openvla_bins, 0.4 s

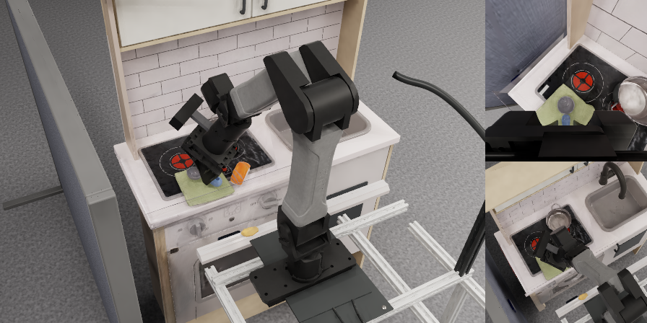R -70 33 1182, -51 48 72, 40 -60 69, 31. Camera 847, 1 -74 -67

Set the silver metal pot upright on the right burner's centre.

131 96 101 127 134 127 105
